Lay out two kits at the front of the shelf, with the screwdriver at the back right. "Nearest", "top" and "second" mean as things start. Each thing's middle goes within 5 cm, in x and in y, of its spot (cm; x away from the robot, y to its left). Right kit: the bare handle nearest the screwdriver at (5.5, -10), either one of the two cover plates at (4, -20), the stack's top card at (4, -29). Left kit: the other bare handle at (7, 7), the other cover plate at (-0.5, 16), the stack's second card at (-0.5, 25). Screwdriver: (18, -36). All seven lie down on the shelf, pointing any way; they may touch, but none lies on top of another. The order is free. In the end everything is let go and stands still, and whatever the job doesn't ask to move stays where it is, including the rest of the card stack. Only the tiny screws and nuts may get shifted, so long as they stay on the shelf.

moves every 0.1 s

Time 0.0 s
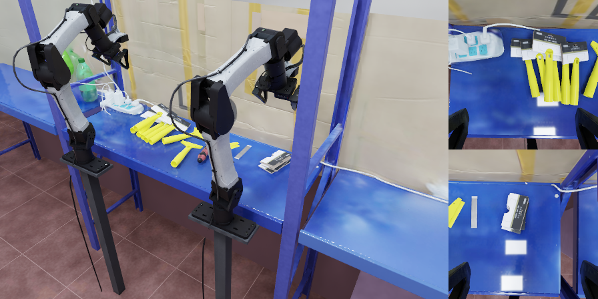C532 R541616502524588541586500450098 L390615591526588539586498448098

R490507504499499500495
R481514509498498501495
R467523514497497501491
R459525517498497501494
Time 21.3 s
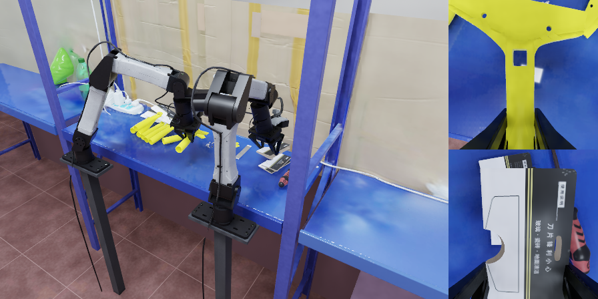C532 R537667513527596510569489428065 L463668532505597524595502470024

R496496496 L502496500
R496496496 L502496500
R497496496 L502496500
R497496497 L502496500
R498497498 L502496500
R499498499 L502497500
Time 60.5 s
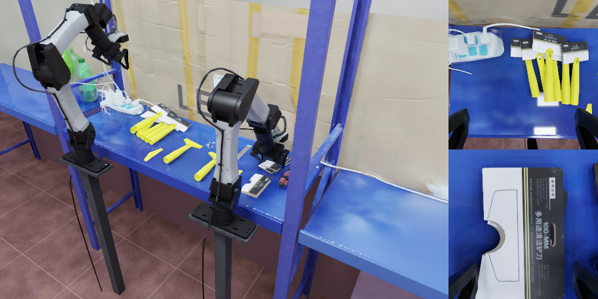C532 R542685519530591529580493440085 L390616591526588539586498448098

R503499505
R502499504
R501500503
R501500503
R501500503
R501500503
R501500503
R501500502
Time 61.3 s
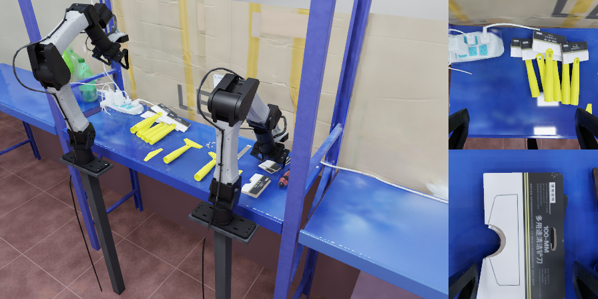C532 R543685519531590530580493440085 L390616591526588539586498448098

R501500502
R501500502
R501500502
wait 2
R500499501501499501460
R500499501501499500460
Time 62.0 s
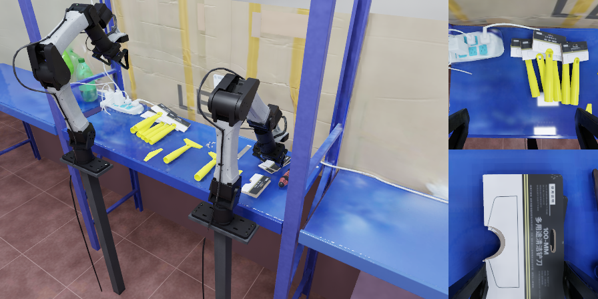C532 R543685520531590530580493440067 L390616591526588539586498448098

R500499501500500500460
R500499501500500500460
R499499500500500500460
R499491500
R499482500
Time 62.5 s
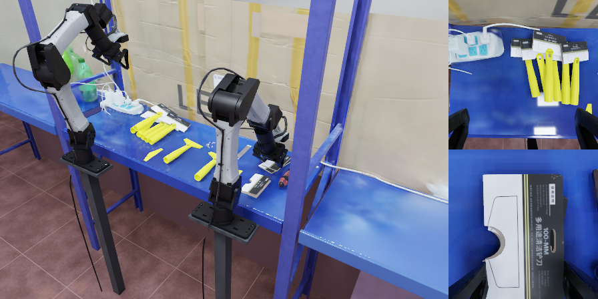C532 R543685520530590530580493440067 L390616591526588539586498448098

R495469502
R490456503
R478452506
R463455507
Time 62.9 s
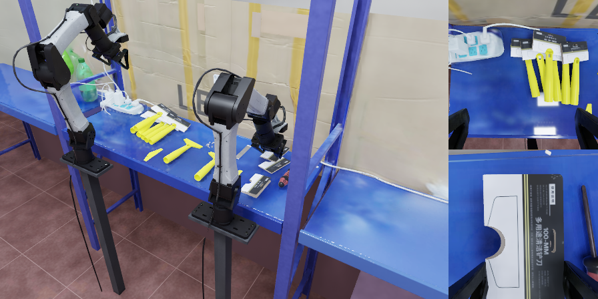C532 R539675522530590532581494441067 L390616591526588539586498448098

R457468503
R459476500498503500490
R469481498498505500490
R477482498499506499490
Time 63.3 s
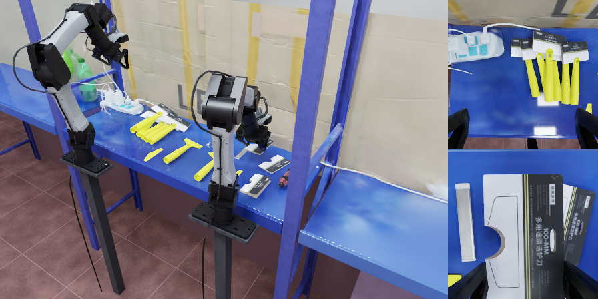C532 R525670525527591531583494444067 L390616591526588539586498448098

R489483498501506498490
R496485497502505498490
R501486497502504498490
R502487499502503498490
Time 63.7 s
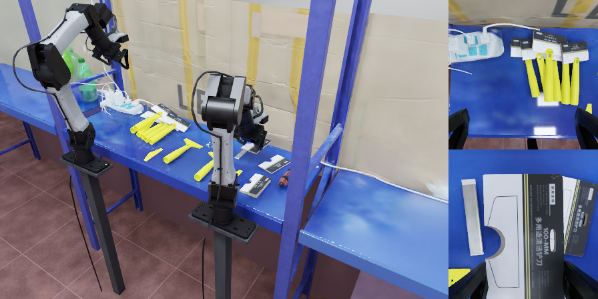C532 R523669524528591530581494442067 L390616591526588539586498448098

R502487499502503497490
R502487500502502497490
R502487500502502497490
R501487501502502498490
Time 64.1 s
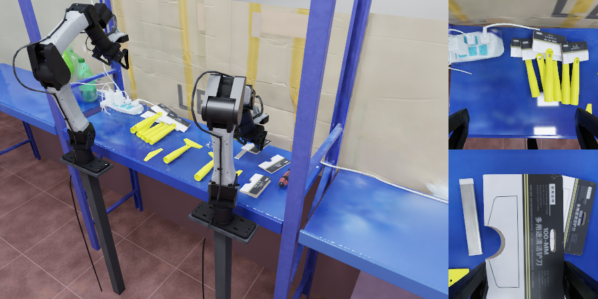C532 R523669524528591529581494441067 L390616591526588539586498448098

R501487501503501498490
R501487501503501498490
R501487501503501498490
R501487501503501498490
R501487501503501498490
R501487501503501498490
R501489501502501498490
R501493501
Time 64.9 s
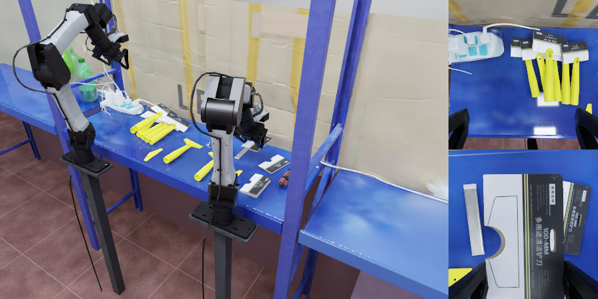C532 R524667524529590531580495440067 L390616591526588539586498448098

R500497500
hold
hold
hold
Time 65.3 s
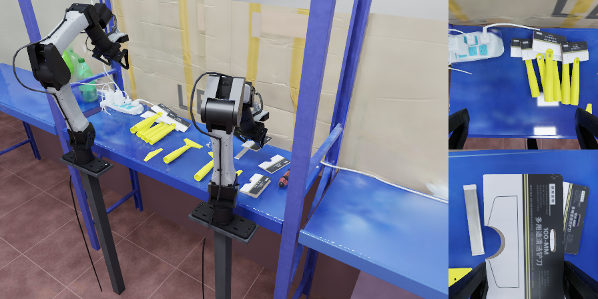C532 R524666524530590531580494440067 L390616591526588539586498448098

hold
R487499504500496499490
R475499506500491500490
R457500510500485500490
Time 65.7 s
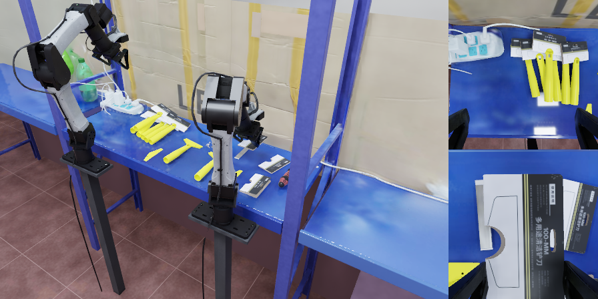C532 R518666525528590532584493446067 L390616591526588539586498448098

R448500510500482500490
R435500512500478501490
R429501513500475501490
R424501515500474501490
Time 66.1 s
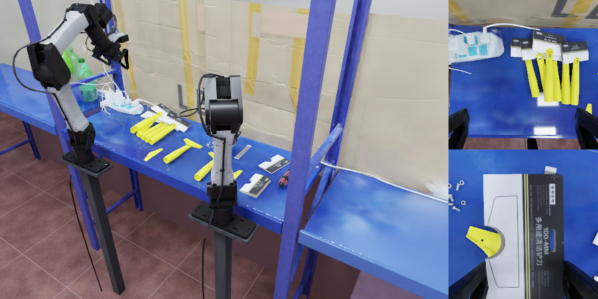C532 R496665530518590540595494470067 L390616591526588539586498448098

R422503517499473501490
R421507518498472501490
R420508517498471501490
R419507518498470501490
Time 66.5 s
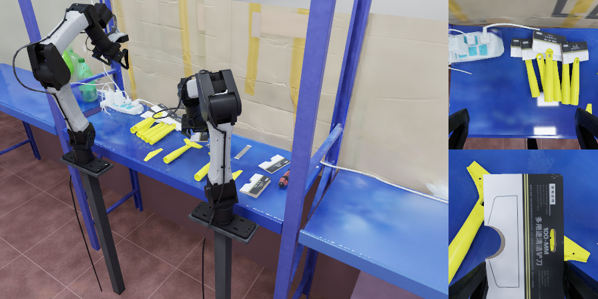C532 R469665535505590543600494500067 L390616591526588539585498448098

R418506519499469501490
R417507519499469501490
R417508517499468501490
R416509516498467501490
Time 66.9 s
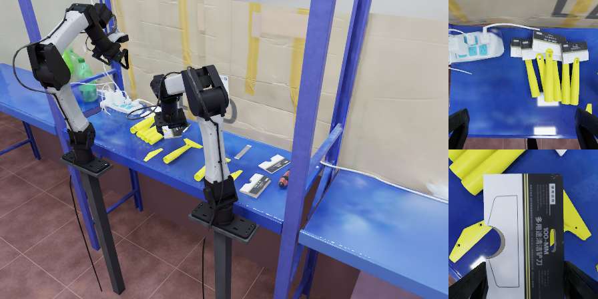C532 R441664542491589544595495531067 L390616591526588539586498448098

R416510515498467500490
R417514514497467500490
R419520511496466499490
R436540505495467498490
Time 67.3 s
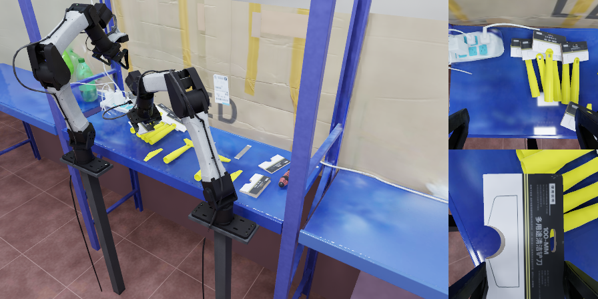C532 R413664550476588541580495559067 L390616591526588539586498448098

R453558501495469497490
R476567495495477497490
R487565497496484499490
R492551498498490501490
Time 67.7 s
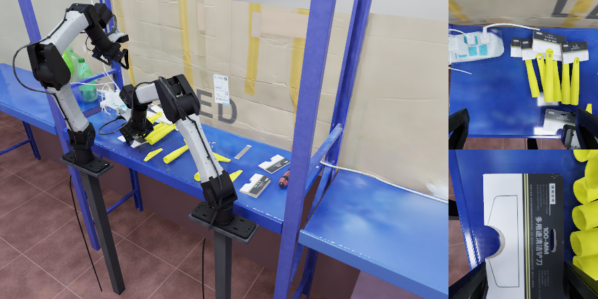C532 R406680549472591532567494574067 L390616591526588539586498448098

R494542499499493502490
R495531500499496502490
R497525499498497501490
R498521498498497500514
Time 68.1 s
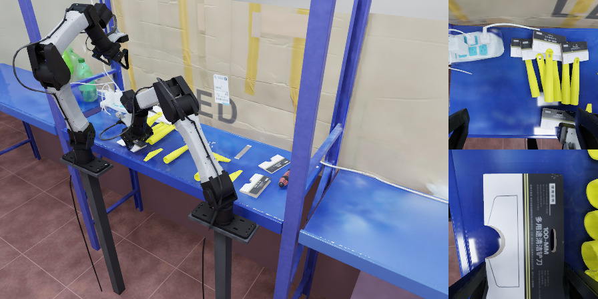C532 R405684550470590533565494576067 L390616591526588539586498448098

R499521497497497500512
R500522496497497500511
R500522495496497499500
R501523495496497499500
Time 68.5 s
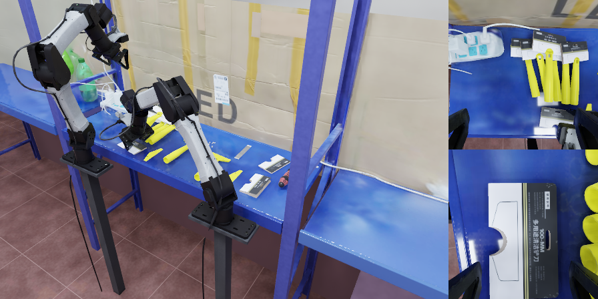C532 R404683550469589534565494576079 L390616591526588539585498448098

R501523494496497499500
R501511494496497499500
R501499494496498499500
R501480494496499499500
R500462496496500500500
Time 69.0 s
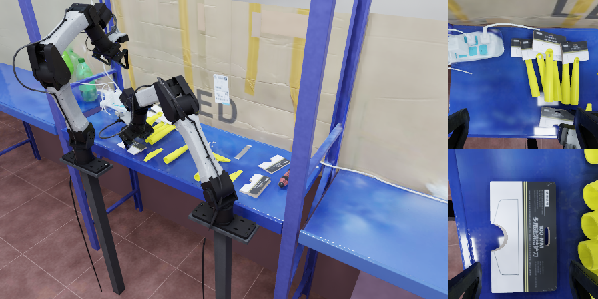C532 R404680550470590532565494576079 L390616591526588539585498448098

R506443495497507501500
R514433490497513501500
R537436481497518500500
R554442475498521500500
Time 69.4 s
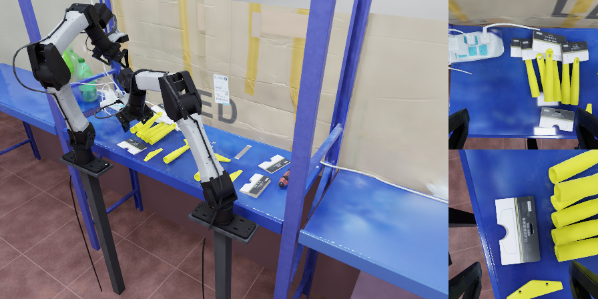C532 R408659549472589537573495568079 L390616591526588539585498448098

R572459470497523500500
R581475471497524499500
R585486475497525499500
R582489476497525499500
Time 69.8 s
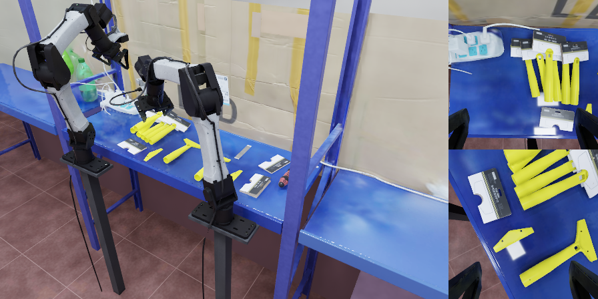C532 R432646539481589542587496549079 L390616591526588539585498448098

R579487475498524500506
R579485474499523501506
R579485473499523501505
R579486472498523500500
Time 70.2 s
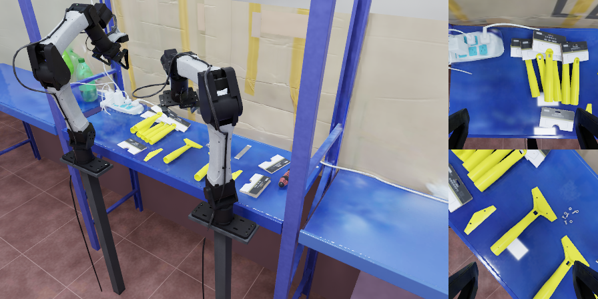C532 R458638531490587548597497525085 L390616591526588539585498448098

R578488471497522500500
R578491470496521500500
R577492468495521500506
R575492467495520500506
